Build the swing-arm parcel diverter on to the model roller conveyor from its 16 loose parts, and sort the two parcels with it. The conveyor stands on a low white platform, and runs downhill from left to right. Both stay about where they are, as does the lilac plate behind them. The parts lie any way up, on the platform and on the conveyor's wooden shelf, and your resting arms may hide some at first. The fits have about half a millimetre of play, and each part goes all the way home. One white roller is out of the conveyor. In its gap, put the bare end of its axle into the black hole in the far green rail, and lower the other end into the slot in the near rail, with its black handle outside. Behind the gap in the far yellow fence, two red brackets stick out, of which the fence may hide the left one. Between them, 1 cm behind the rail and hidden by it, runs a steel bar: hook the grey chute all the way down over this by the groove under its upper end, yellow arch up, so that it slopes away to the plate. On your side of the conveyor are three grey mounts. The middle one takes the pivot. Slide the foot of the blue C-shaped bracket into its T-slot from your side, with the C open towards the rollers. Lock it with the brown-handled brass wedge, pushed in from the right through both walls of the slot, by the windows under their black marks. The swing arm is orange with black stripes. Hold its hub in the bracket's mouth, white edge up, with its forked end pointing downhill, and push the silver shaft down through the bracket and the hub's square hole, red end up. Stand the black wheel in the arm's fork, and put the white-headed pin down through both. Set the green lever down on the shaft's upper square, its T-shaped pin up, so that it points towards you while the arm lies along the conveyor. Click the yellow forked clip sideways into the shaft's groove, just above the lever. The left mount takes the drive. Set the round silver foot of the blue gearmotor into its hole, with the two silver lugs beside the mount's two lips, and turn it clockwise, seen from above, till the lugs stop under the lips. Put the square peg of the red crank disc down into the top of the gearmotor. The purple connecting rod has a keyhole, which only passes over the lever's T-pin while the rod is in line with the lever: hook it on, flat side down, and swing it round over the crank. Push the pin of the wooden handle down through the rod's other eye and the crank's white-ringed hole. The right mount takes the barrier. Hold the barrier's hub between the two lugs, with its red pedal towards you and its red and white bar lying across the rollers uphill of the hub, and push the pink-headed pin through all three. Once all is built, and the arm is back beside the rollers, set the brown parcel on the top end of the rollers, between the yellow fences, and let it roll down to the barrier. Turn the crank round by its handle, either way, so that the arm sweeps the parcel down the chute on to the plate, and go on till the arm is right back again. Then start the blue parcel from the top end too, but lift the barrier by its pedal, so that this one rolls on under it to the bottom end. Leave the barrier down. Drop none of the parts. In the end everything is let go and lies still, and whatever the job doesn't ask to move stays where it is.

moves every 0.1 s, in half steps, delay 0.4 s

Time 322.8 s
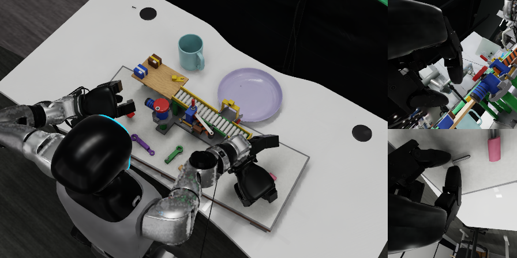C559 R541832399508599508578499437008e504776386 L453800450547552571412524540024e389766410

R496506497
R495496497
R495488497
R499468496
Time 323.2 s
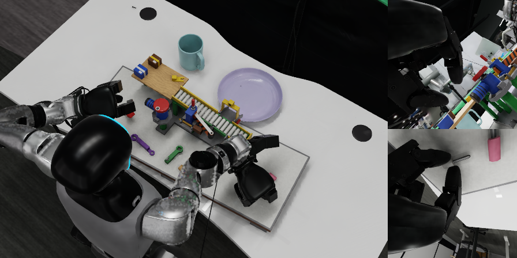C559 R541832399508599509578499437008e503776386 L453800450547552571412524540024e389766410

R504450501
R514446501497486495495
R518454502496470497495
R522462503494458499495
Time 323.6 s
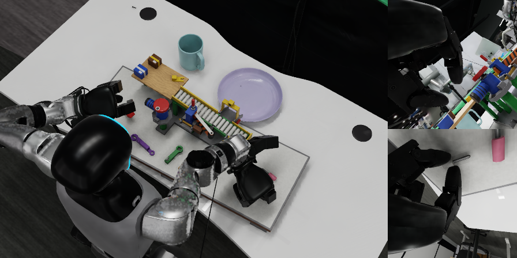C559 R539832398503600509578503437008e501776387 L453800450547552571412524540024e389766410

R525458505492454498495
R528454514493452496495
R529454518493452496495e528536463
R528456522494452499495e550530455
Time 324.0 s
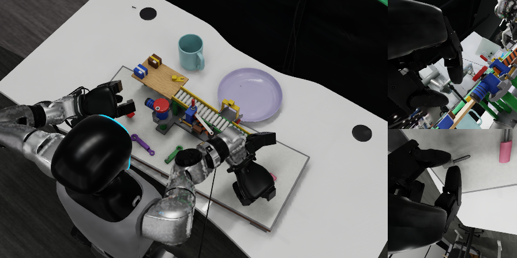C559 R539828397497600508585507448008e498778386 L453800450547552571412524540024e389766410

R523460525494448499495
R509466533495446505495
R506470530494448507495
R501476535496448511495
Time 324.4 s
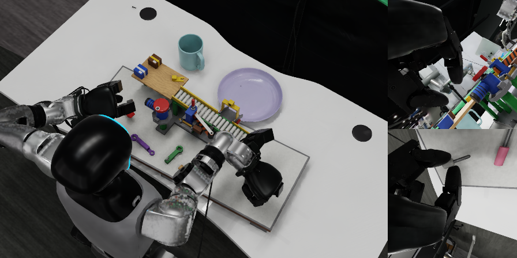C559 R544823397491599504595510470008e501784380 L453800450547552571412524540024e389766410

R508476528498450510495
R511476525498452512495
R513474525498452510495e535488479
R513474527500452510495e535484481
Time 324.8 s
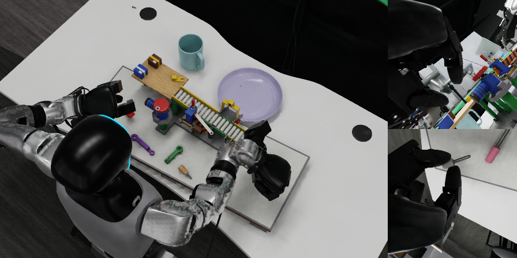C559 R546820400485599495599514499008e510786373 L453800450547552571412524540024e389766410

R508476528500450510495
R503474535504450509495
R508470532505452507495
R506470530505452505495
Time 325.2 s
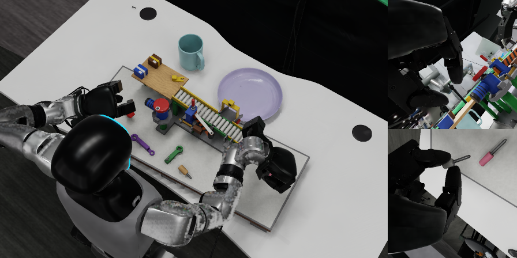C559 R549817402481597486594522524008e514786369 L453800450547552571412524540024e389766410

R506470530507452506495
R503468533511452504495
R501468533512452502495
R499466533514452501495
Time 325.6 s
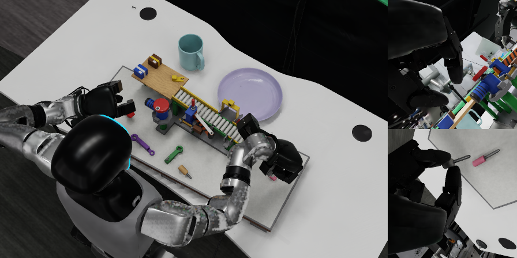C559 R549815405480596479584528547008e518784366 L453800450547552571412524540024e389766410

R495468532516452499495
R493468531521454498495
R491466531523454499495
R489462532525456497495
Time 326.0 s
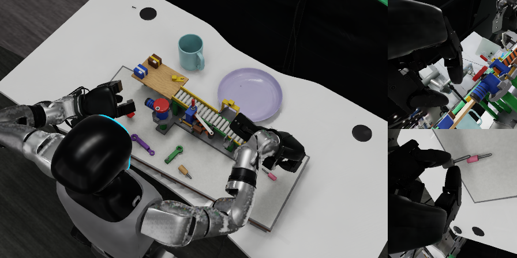C559 R549812409484595473563530571008e520783364 L453800450547552571412524540024e389766410

R487462532526456495495
R491468525521472496495
R498472518517486497495
R503476513515498499495
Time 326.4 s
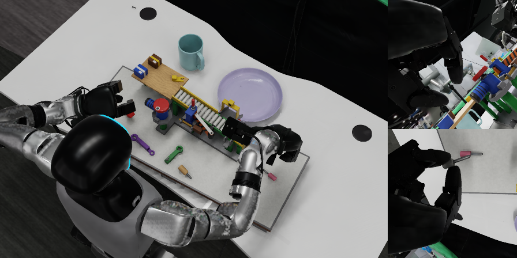C559 R547810412492597476541525588008e522782361 L453800450547552571412524540024e389766410

R506476509512500501495
R506476509512500501495
R508476510510500500495
R506482509509500498495
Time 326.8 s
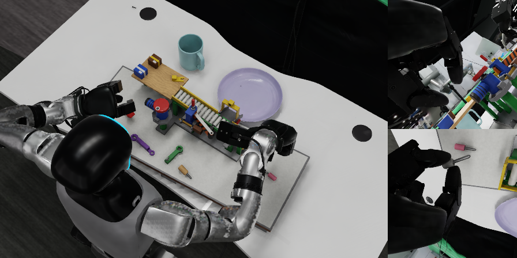C559 R545809414496598480530520593008e523782359 L453800450547552571412524540024e389766410

R503488507506500499495
R502492502
hold
hold
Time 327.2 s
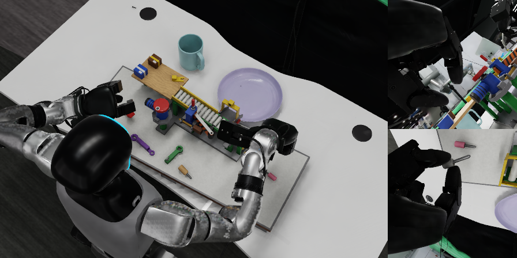C559 R546807415496598483530517594008e523782359 L453800450547552571412524540024e389766410

hold
hold
R492496507507486497495
R485490513514472493495
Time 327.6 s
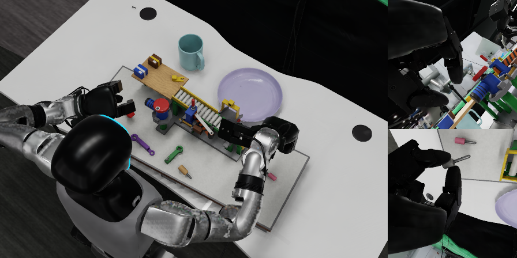C559 R546806416496599485530516594008e523782359 L453800450547552571412524540024e389766410

R478488518518462492495
R474486517520458490495
R470486516520458490495
R468486516522460490495
R468486518523460488495
R468488516525462489495
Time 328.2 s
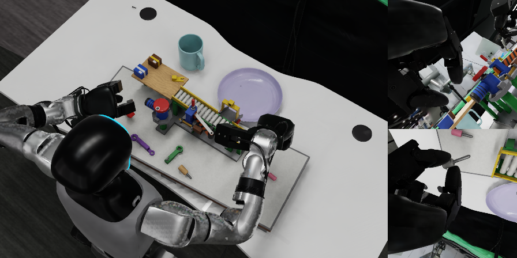C559 R543804418503600494511505599008e524782357 L453800450547552571412524540024e389766410

R466488515525462489495
R464490515525462489495
R465488513523462487495
R465492511524464485495
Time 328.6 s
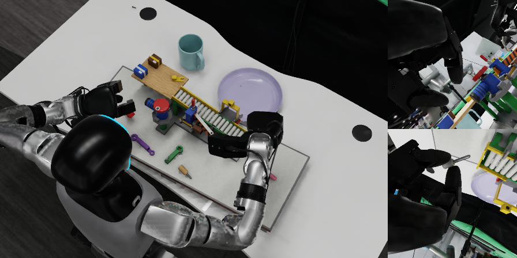C559 R539801421510599508490493599008e524782354 L453800450547552571412524540024e389766410

R463494511524464483495
R463494511524466483495
R465494509523466480495
R466496507523468480495
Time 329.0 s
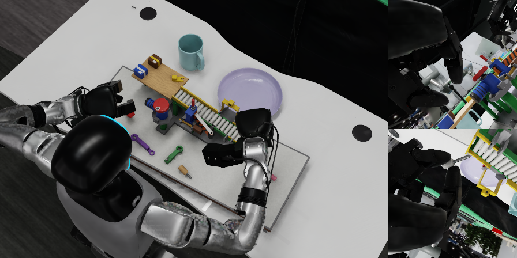C559 R533799423514595526467480592008e525782351 L453800450547552571412524540024e389766410

R466498507523468478495
R464500507523468478495
R466500505521468476495
R467502503521470476495
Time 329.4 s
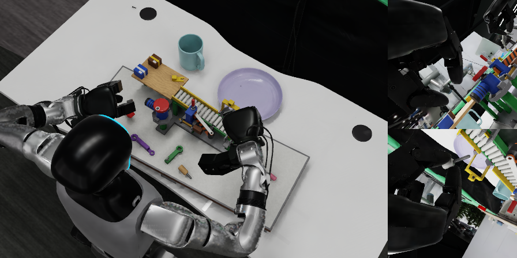C559 R527796426518588544445471579008e525782350 L453800450547552571412524540024e389766410

R469502504522472474495
R471502504522472474495
R472504504522472472495
R475504503522472472495
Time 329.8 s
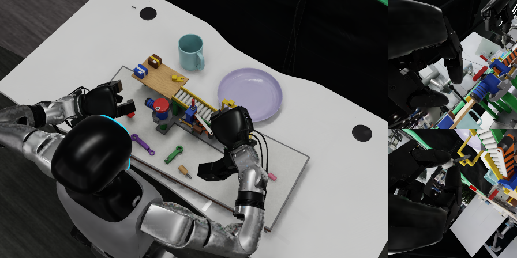C559 R521795427520577561427470562008e525782349 L453800450547552571412524540024e389766410

R477504503522474472495
R479504504522474472495
R483508505523474470495
R485510503523474470495
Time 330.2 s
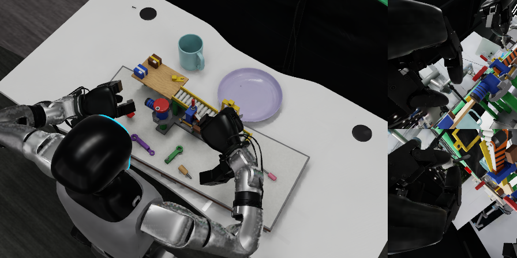C559 R515795428519562576411477541008e525782349 L453800450547552571412524540024e389766410

R493510503514484481495e512484502
R493512503516484483495e513480505
R494516501518480481495
R492522498521476478495
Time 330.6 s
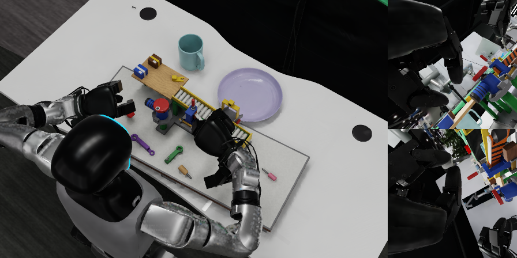C559 R512795429515547587403490522008e525781350 L453800450547552571412524540024e389766410

R498522500520476474495
R500516502514484482495
R502514498506494491495
R505510497
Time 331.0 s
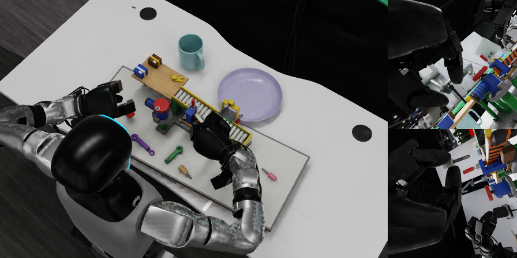C559 R510797429509535593400501509008e527779351 L453800450547552571412524540024e389766410

R504504499
R504504501
R504502501
R504502501
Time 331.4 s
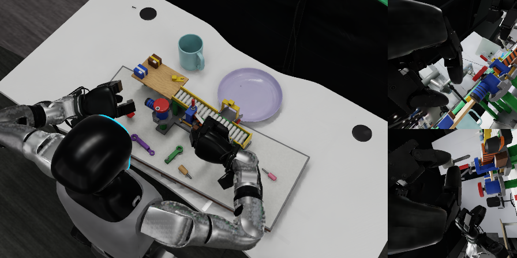C559 R509798429504529596400509501008e527778353 L453800450547552571412524540024e389766410

hold
hold
hold
hold
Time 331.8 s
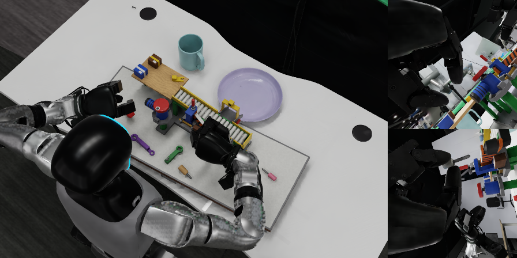C559 R510798429504529596400510502008e527778353 L453800450547552571412524540024e389766410

R500502500503506505495
R500504500507510508495
R500502502511514508495
R501498504513516507495
R501498504513516507495e500500498
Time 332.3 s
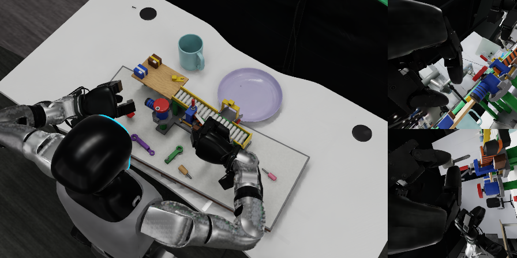C559 R510799429505529596400509503008e526779353 L453800450547552571412524540024e389766410

R498502502513514507495e502498500
R498504500507508506495
R502502498502506502495
R500504500
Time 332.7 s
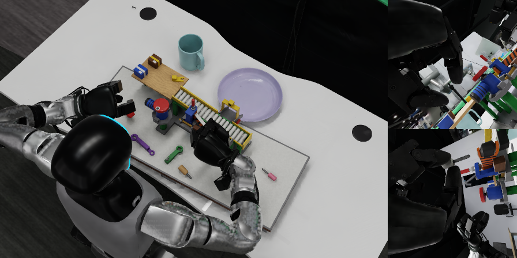C559 R510799430513523596401504512008e525781352 L453800450547552571412524540024e389766410

R500504500
R498506500
R498510500
R498508500e504490509
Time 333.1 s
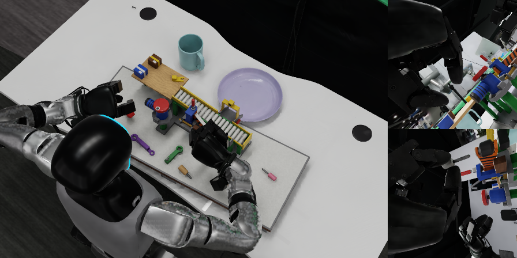C559 R510800429516521596401502516008e525781352 L453800450547552571412524540024e389766410

R498506498e507490508
R500504498
R502504498
hold
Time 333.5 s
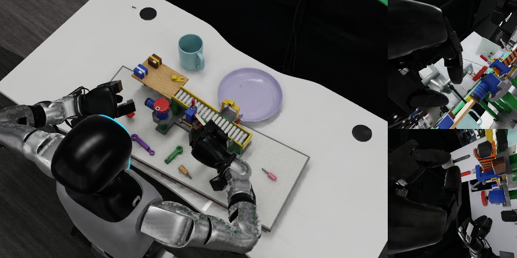C559 R510801430516520597401502516008e525780352 L453800450547552571412524540024e389766410

hold
R504502499
R506502499
R504502499
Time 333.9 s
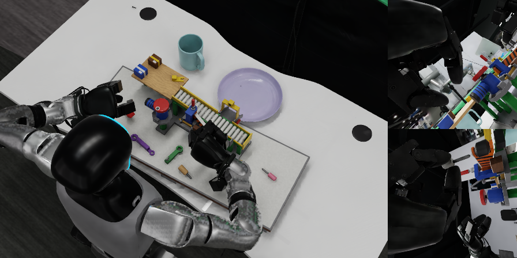C559 R510801430516520597401502516008e526780353 L453800450547552571412524540024e389766410

hold
R500500500
R500502500
R500504500e508486512
R498504500e507484514
R498508498
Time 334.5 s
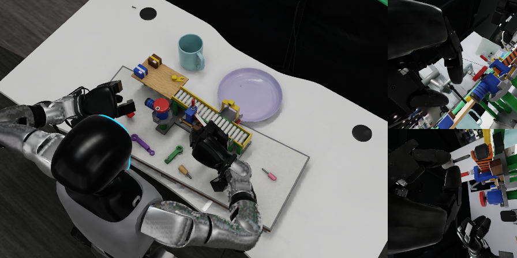C559 R510801430517521596401502517008e526779353 L453800450547552571412524540024e389766410

R500512498
R502506500
hold
hold
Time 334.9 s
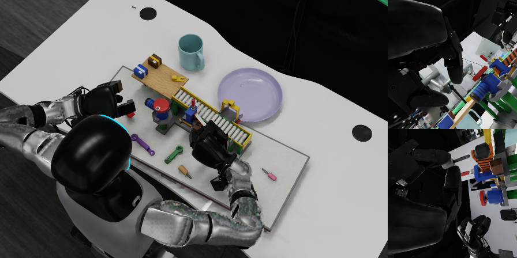C559 R510802429516521597401501516008e527778354 L453800450547552571412524540024e389766410

hold
R498502500
R500504500
R500506500
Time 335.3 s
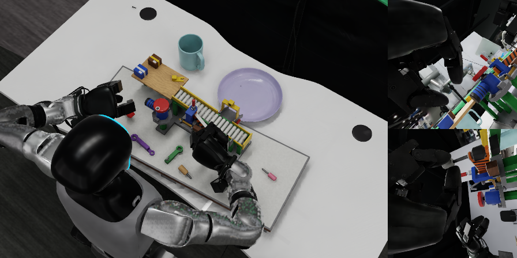C559 R511803429517521596401502517008e527778355 L453800450547552571412524540024e389766410

R500508500
R500508498
R500506498e504490509
R500504498e504490509
R502504498
R504504499
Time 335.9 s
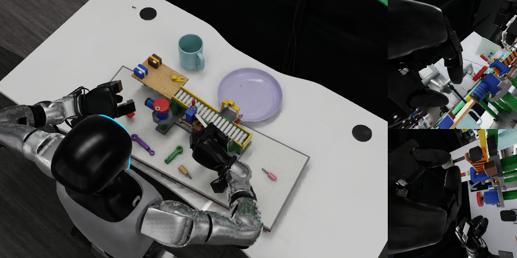C559 R511804429516521596401502516008e526778355 L453800450547552571412524540024e389766410

hold
hold
hold
hold
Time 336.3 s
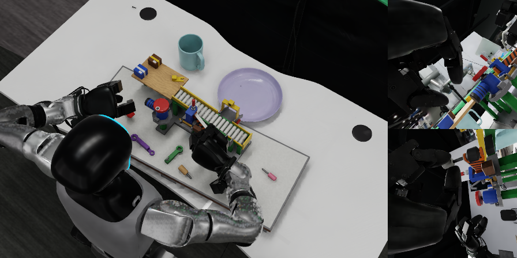C559 R510804429516521597401501516008e527777356 L453800450547552571412524540024e389766410

R500504500
R500506500
R500510500
R498512500
R498512500
R496512497
R496512497
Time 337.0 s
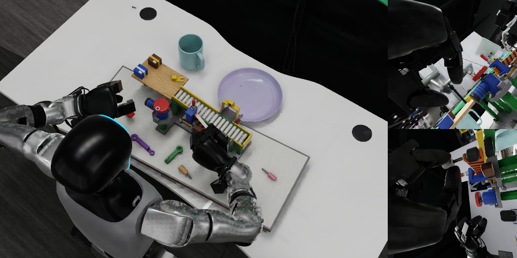C559 R511805430517520597401502517008e526778356 L453800450547552571412524540024e389766410

R496512497e498500510
R496514499e498500512
R498514500
R498510500
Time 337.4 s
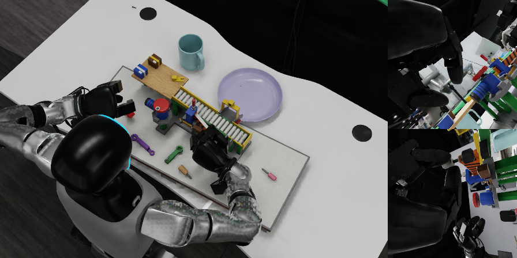C559 R511806430517520596401502517008e526779357 L453800450547552571412524540024e389766410

R498504500
R498502498
R496502497
R496502497
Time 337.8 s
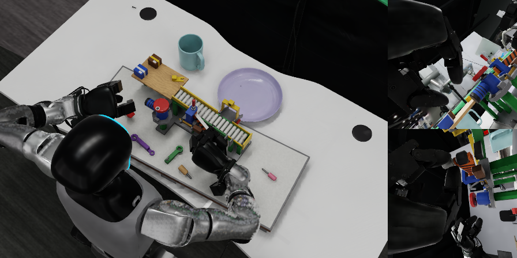C559 R510808430517520596401502517008e525779358 L453800450547552571412524540024e389766410

R496502497
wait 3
R505502505
R512500509
R516500513
R516500513
R514500513
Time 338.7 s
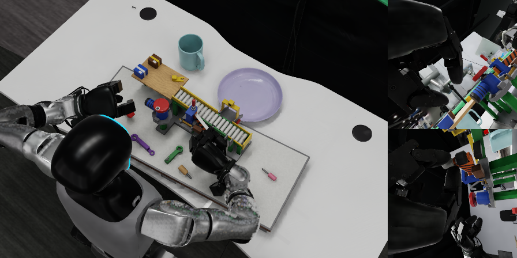C559 R510808429516520597401502516008e525779359 L453800450547552571412524540024e389766410

R514500513
R515500515
R515500515
R512500513
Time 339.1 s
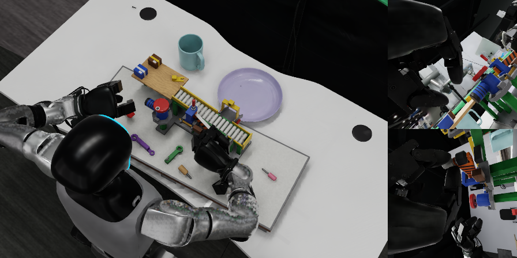C559 R512808431515520597401502515008e524779360 L453800450547552571412524540024e389766410

R507500506
R505500503
R504500503
R504500503
